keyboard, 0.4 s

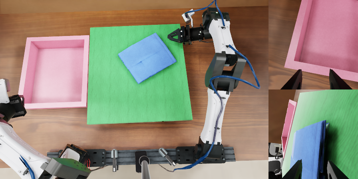R 156 765 493, -94 34 6, 34 89 31, 32. L -430 674 182, -14 77 62, 98 0 22, 32. Camera 885, -1 95 31, 100 1 0

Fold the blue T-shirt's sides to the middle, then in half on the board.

R> d5 r19
